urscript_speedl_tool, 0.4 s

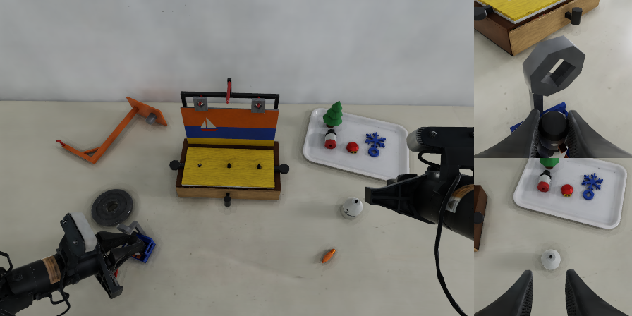R 255 393 226, 2 77 64, 100 0 -3, 25. L -209 576 204, 68 49 54, 63 0 -78, 22. Camera 628, 0 81 58, 100 0 0

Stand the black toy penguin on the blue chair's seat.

speedl(in_tool([0.000, 0.000, 0.000, 0.00, 0.00, 0.00]), a=5) # right
rq_move(191) # right
speedl(in_tool([0.000, 0.000, 0.000, 0.00, 0.00, 0.00]), a=5) # left
rq_move(212) # left
